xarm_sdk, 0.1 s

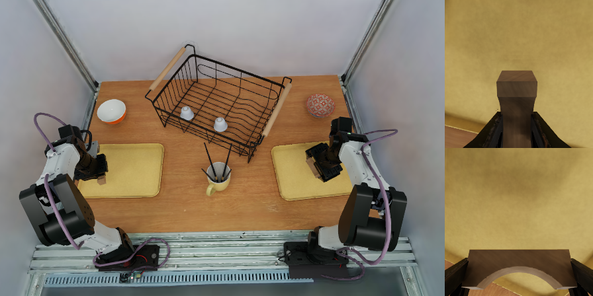R 272 -334 84, 19 12 -97, -88 -42 -22, 72. L 268 425 73, 13 5 -99, 30 -96 -1, 22. Camera -130 -22 951, 49 1 -87, -2 -100 -2
right.set_servo_cartesian([272.2, -333.9, 83.5, -167.1, 1.2, -63.9])
right.set_gripper_position(660)
left.set_servo_cartesian([268.5, 424.8, 72.8, -179.7, -7.9, 17.2])
left.set_gripper_position(201)

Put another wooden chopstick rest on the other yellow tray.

right.set_servo_cartesian([244.8, -310.9, 75.3, -172.4, 16.3, -72.3])
right.set_gripper_position(564)
left.set_servo_cartesian([258.6, 436.7, 68.0, -180.0, -8.9, 5.9])
left.set_gripper_position(105)
